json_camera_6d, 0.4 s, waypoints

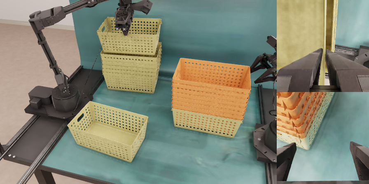R 492 -68 1089, -81 51 30, -6 -57 82, 68. L -54 -264 1133, 7 69 72, -19 72 -67, 2. Camera 807, -4 -80 -60
{"right": {"position": [0.492, -0.068, 1.089], "rotation": [-0.587, -0.642, -0.493, -0.058, -0.574, 0.817], "gripper": 0.068}, "left": {"position": [-0.054, -0.264, 1.133], "rotation": [0.979, 0.089, -0.181, -0.190, 0.717, -0.671], "gripper": 0.002}}

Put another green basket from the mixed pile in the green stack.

{"right": {"position": [0.483, -0.025, 1.085], "rotation": [-0.561, -0.634, -0.533, -0.109, -0.581, 0.806], "gripper": 0.069}, "left": {"position": [-0.052, -0.230, 1.160], "rotation": [0.983, 0.086, -0.164, -0.175, 0.713, -0.679], "gripper": 0.000}}
